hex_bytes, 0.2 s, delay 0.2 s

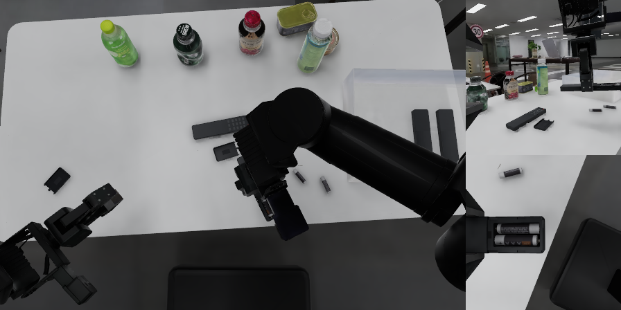R 43 734 84, 3 100 -8, -90 0 -43, 38. L -247 670 57, 74 16 66, -14 99 -9, 56. Camera 853, -2 98 20, 100 2 0

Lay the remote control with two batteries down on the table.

8507E993581E7B547AD0369585671A7207393ED791
